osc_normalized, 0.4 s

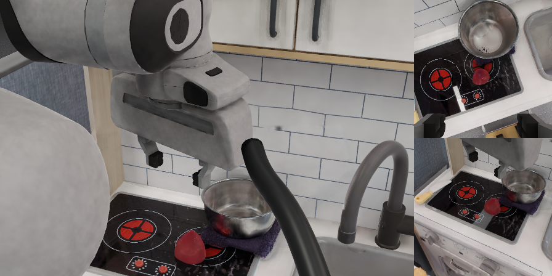R 352 -17 162, 1 0 -100, -33 -95 0, 65. Camera -165 -240 490, 84 30 -45, 33 -94 0

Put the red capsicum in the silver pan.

[0.089, -0.017, -0.276, -0.003, 0.009, -0.139, -0.71]
